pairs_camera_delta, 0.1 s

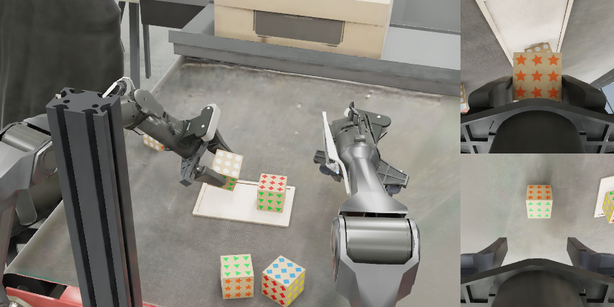R 243 51 1188, 27 36 89, -89 -26 37, 85. L -17 27 1328, 74 51 44, 21 -80 56, 56. Camera 913, 0 -81 -59

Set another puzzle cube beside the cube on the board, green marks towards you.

R: position x=+0 y=+0 z=+0 grip=+1 | L: position x=+6 y=-11 z=+9 rotation rx=-19.1 ry=-1.3 rz=-18.2 grip=-41
